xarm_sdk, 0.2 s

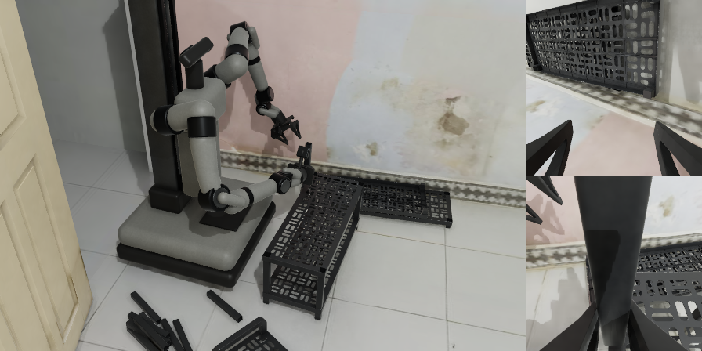R 331 207 314, 5 95 -31, 100 -5 -1, 21. L 202 459 284, 58 3 -81, -81 -3 -58, 66. Camera 732 -1462 1451, -27 78 -56, 94 33 0
right.set_servo_cartesian([330.9, 207.1, 314.2, -177.6, -71.9, 84.8])
right.set_gripper_position(203)
left.set_servo_cartesian([202.4, 458.7, 284.1, -144.4, 0.3, -88.0])
left.set_gripper_position(625)

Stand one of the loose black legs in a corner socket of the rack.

right.set_servo_cartesian([332.1, 209.6, 315.4, -178.3, -71.9, 85.3])
right.set_gripper_position(77)
left.set_servo_cartesian([202.5, 458.7, 284.4, -144.5, 0.3, -88.0])
left.set_gripper_position(622)
